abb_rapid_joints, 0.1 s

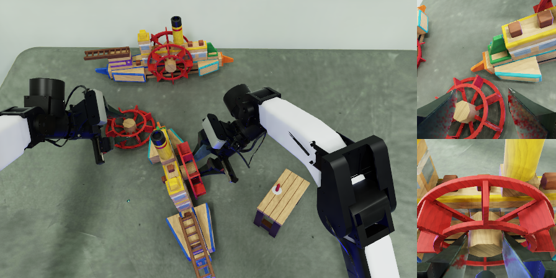R joints 26 135 113 -59 -53 -80, 380 26 73, -29 74 -60, 94 33 -3, 31. L joints 0 108 76 -20 39 72, 469 191 109, 45 -63 -63, -89 -24 -39, 51. Camera 5 -8 708, 58 0 -81, 1 -100 0
T_ROB_R: MoveAbsJ [26.0,135.0,112.6,-59.1,-52.6,-79.7], vmax, fine, tool0;
T_ROB_R: g_MoveTo 31.3;
T_ROB_L: MoveAbsJ [-0.5,108.3,76.0,-20.2,38.9,71.7], vmax, fine, tool0;
T_ROB_L: g_MoveTo 50.6;

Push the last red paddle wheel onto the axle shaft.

T_ROB_R: g_MoveTo 0.0;
T_ROB_L: MoveAbsJ [-1.8,113.1,86.7,-31.0,32.0,81.0], vmax, fine, tool0;
T_ROB_L: g_MoveTo 50.8;
